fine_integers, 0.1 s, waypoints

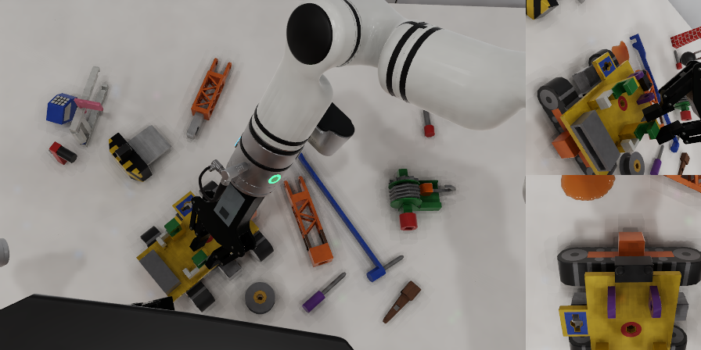R 271 25 96, -32 40 -86, -78 -63 0, 22. L 202 72 118, 28 -74 -61, -7 -65 76, 0. Camera 97 -34 756, 38 -2 -93, -4 -100 0
27053,2508,9550,-25459,12171,6995,2230,20177,7192,11782,22532,758,3602,0

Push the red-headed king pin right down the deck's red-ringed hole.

31148,-4413,10446,-26651,10020,4003,2315,22676,11133,3086,20781,5345,3580,0
